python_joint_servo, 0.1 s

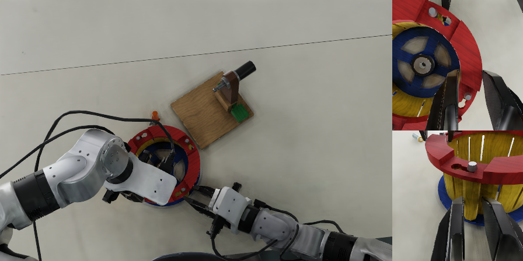R joints -24 -60 71 -22 38 -15 -5, 202 0 36, 47 85 -25, 87 -48 -1, 15. L joints -84 66 -78 -24 -28 31 -70, 204 76 79, -23 -27 -94, -87 48 7, 21. Camera 87 -5 919, 26 -2 -97, -6 -100 0
right.servo_j([-0.422, -1.055, 1.245, -0.388, 0.656, -0.257, -0.086])
right.gripper.move(0.015)
left.servo_j([-1.470, 1.144, -1.354, -0.422, -0.495, 0.548, -1.230])
left.gripper.move(0.021)

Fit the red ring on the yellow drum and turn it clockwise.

right.servo_j([-0.422, -1.054, 1.248, -0.390, 0.655, -0.257, -0.090])
right.gripper.move(0.030)
left.servo_j([-1.472, 1.147, -1.354, -0.425, -0.491, 0.549, -1.234])
left.gripper.move(0.039)
